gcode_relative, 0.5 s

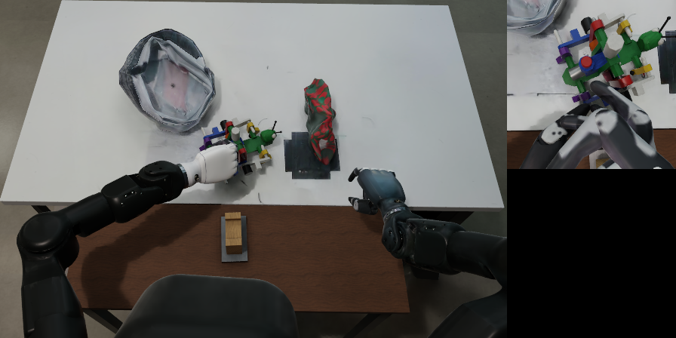R 498 -239 187, 21 75 -63, 94 2 34, 35, tips -74 86 152, -81 140 162, -83 101 130, -110 121 131, -96 103 84. L 594 57 147, 46 1 -89, 3 -100 0, 0, tips 64 106 151, 67 133 155, 74 111 130, 101 133 132, 88 112 84. Camera 28 -40 1102, 49 2 -87, 5 -100 1

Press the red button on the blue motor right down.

T1 G91 G1 X0.0 Y0.0 Z0.0 A0.0 B0.0 C0.0 S41.0
T2 G91 G1 X47.1 Y8.6 Z10.8 A-0.5 B-1.0 C-0.4 S0.0
